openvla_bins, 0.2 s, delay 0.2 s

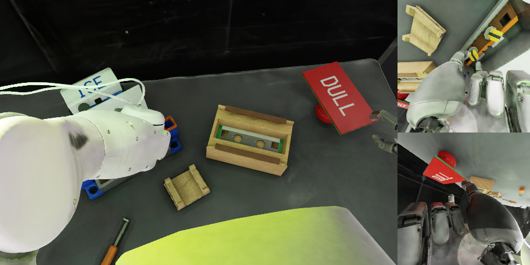R 409 -11 727, -32 -21 92, 25 92 30, 36, tips -49 -71 200, -47 -117 199, -25 -78 96, -5 -80 91, 14 -87 81. L -145 36 779, -19 59 78, -44 -76 47, 30, tips -47 75 196, -46 113 196, -26 76 99, -5 79 94, 13 84 83. Camera 784, 0 -44 -90

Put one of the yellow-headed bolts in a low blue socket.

128 128 128 128 128 128 102 128 128 128 128 128 128 128 128 128 128 128 128 128 128 128 127 129 130 128 128 128 89 128 128 128 128 128 128 128 128 128 128 128 128 128 128 128
